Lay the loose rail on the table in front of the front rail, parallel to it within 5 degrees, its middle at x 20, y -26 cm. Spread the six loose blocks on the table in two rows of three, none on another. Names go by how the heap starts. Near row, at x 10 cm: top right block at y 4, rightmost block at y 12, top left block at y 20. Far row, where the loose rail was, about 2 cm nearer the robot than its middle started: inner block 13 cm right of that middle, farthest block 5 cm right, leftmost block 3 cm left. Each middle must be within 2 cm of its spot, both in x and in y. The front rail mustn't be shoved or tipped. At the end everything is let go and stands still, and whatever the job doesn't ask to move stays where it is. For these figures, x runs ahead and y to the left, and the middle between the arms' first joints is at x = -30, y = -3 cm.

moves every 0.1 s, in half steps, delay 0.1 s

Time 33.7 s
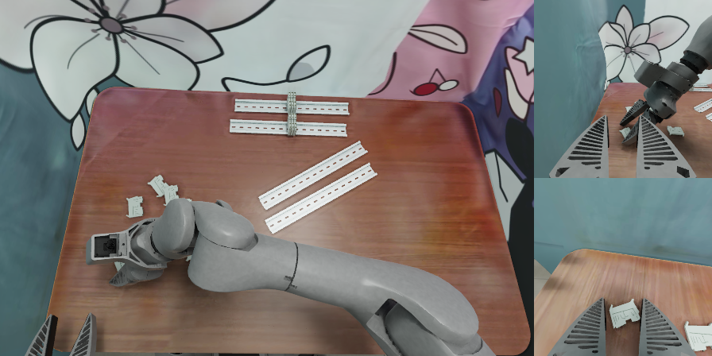C571 R427675258439578489482500598060e551615231 L428641235495536593600501505050e426569080

R500504500
hold
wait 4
R499482504
R501462506500500502500
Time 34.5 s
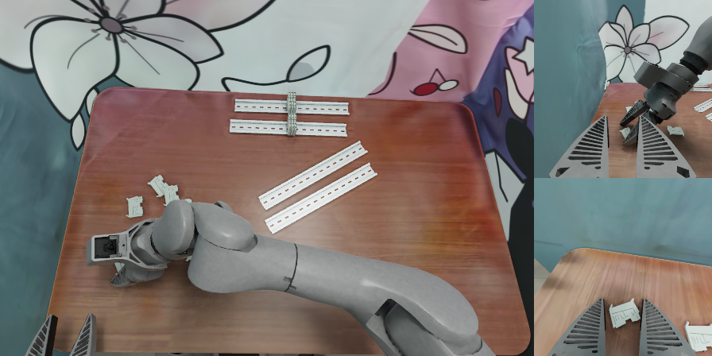C571 R427676258439579489482500598061e551615231 L428641235495536593600501505050e426569080

R507454541496502514500
R513460572495502522500
R522482596495504526500
R523494600492504529500
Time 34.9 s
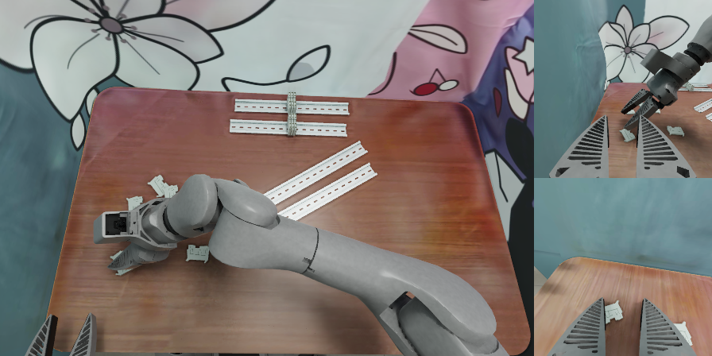C571 R428668267431572488482499598061e555614232 L428641235495536593600501505050e426569080

R524508596492502527500
R519512587495502524500
R510508564498502518500
R504502545498502514500
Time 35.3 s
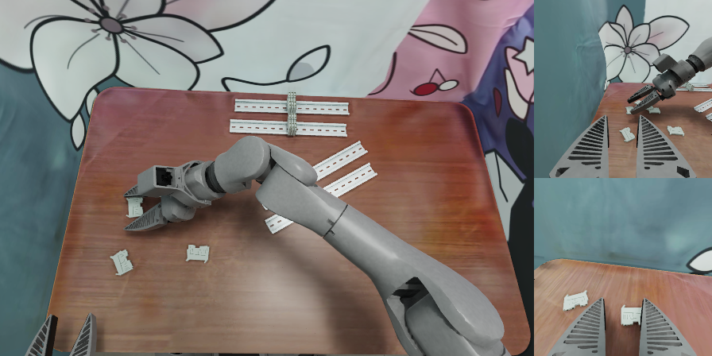C571 R433670286420558487484500599061e556614232 L428641235495536593600501505050e426569080

R499496522497500508500
R497494508
R494488501
R496490501
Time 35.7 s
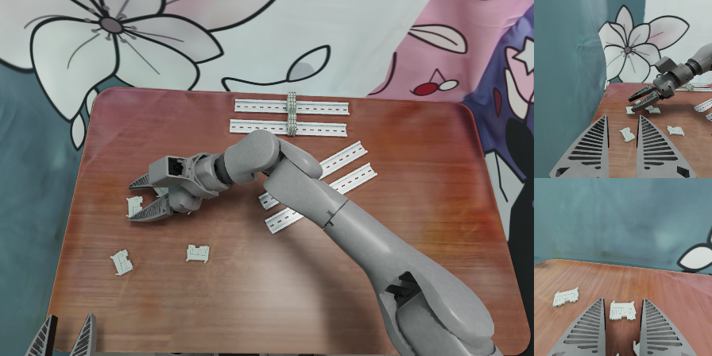C571 R434671290418555487484500599061e553614232 L428641235495536593600501505050e426569080

R496490501
R496490501
R498494502
hold
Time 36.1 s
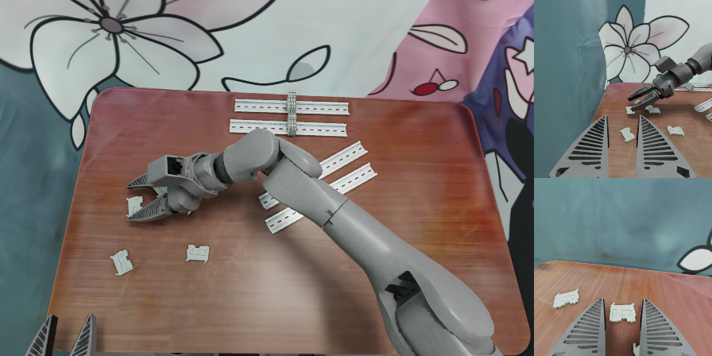C571 R433670290417555487484500599061e553614232 L428641235495536593600501505050e426569080

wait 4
R500512498
R498526498500498500500
R499532496
R499534494
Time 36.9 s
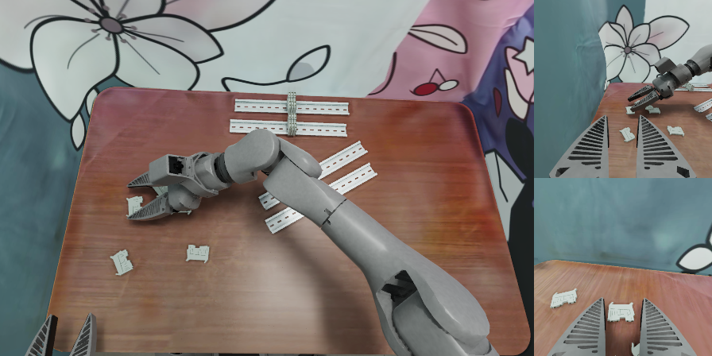C571 R433672290417554486484500599061e551614232 L428641235495536593600501505050e426569080

R501524496
R501520494
R501514492500498498495
R501512492500498498495
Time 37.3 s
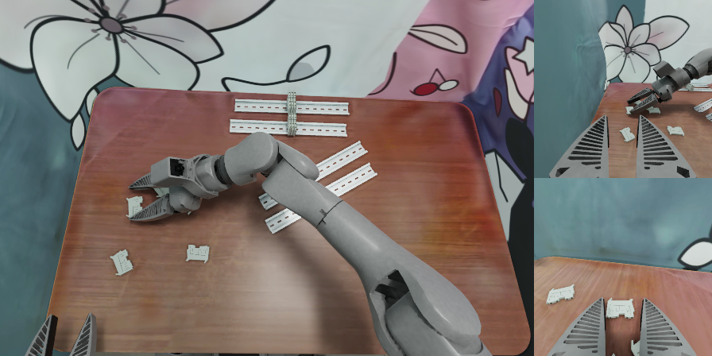C571 R433675290417554486484500599061e549614232 L428641235495536593600501505050e426569080

R503510494500498498495
R503510494500498498495
R502508496500498500495
R500506498502498500495
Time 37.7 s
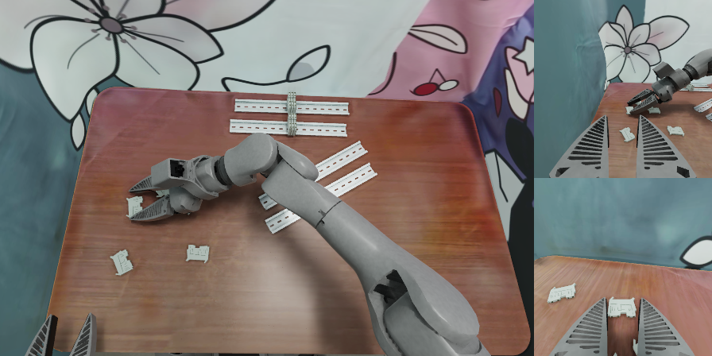C571 R433676290417554486483500599052e549614232 L428641235495536593600501505050e426569080

R500504498500500498495
R500502498500500498495
R504504502500500500495
R504504502500500500495
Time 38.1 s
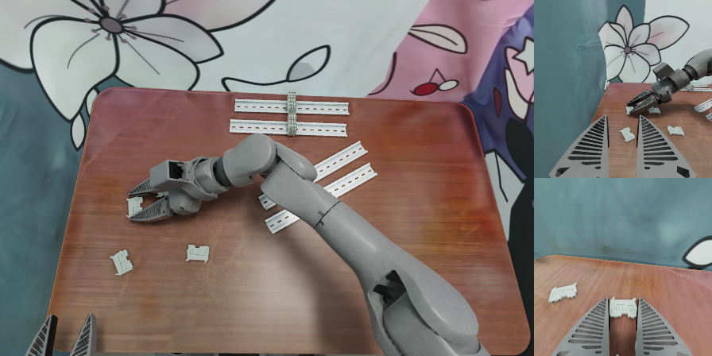C571 R433676289417554485482500598045e549614232 L428641235495536593600501505050e426569080

R502502500500500500495
R500502500500500500495
R500502500500500500508
R500494500
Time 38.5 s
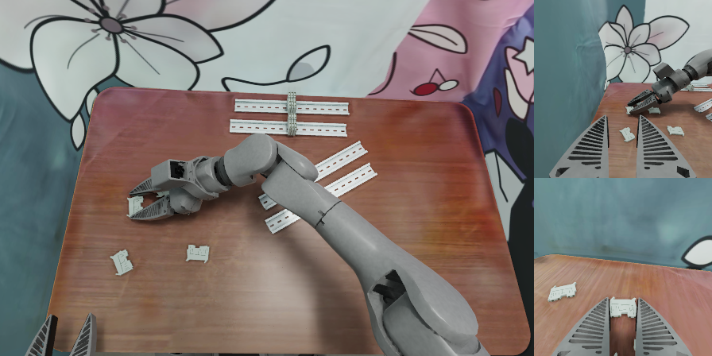C571 R433676290417554485482500598044e549614232 L428641235495536593600501505050e426569080

R500486500
R502474500
R499466504
R499468506
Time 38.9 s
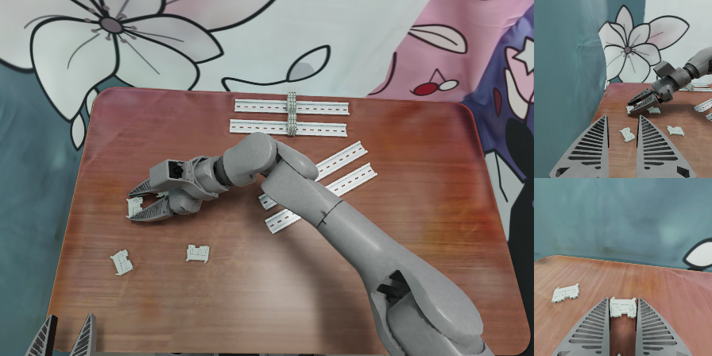C571 R433674289418555485482500598044e550614232 L428641235495536593600501505050e426569080

R499474506
R499484504
R498488504
R498492504
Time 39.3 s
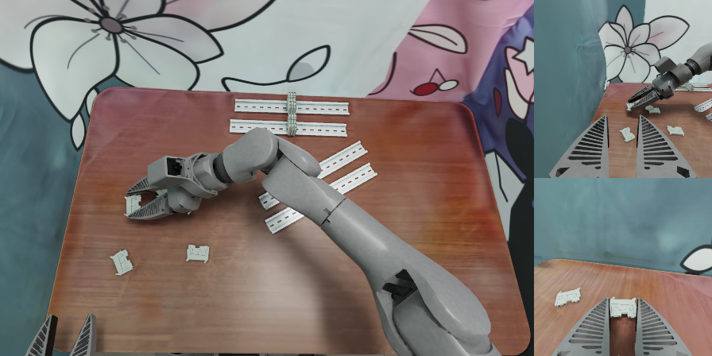C571 R433671289418555485482500598044e552613233 L428641235495536593600501505050e426569080

R498492504
R498492504
R498492504
R498494504
R500496502
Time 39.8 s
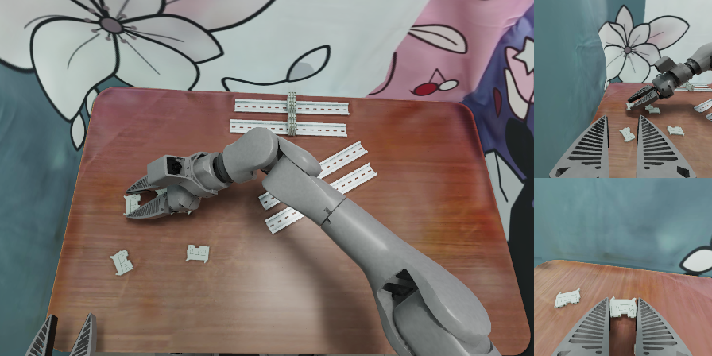C571 R433670289418555485482500598044e552613233 L428641235495536593600501505050e426569080

R498496502
hold
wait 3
R479498505500506500500
R458496511500512500500
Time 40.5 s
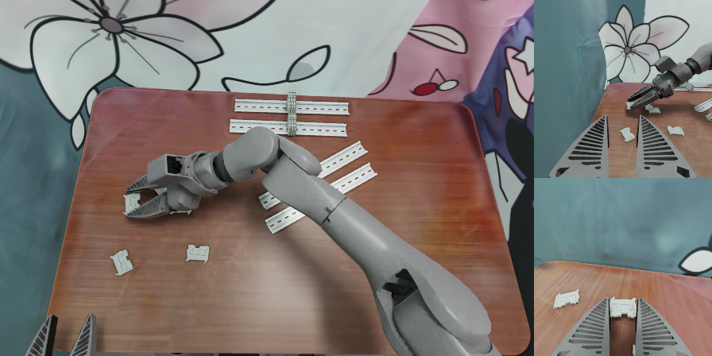C571 R432670290417554486483500599044e551613233 L428641235495536593600501505050e426569080

R434498512498518500500
R420502512498522500500
R414506511498524500500
R416510513498522500500
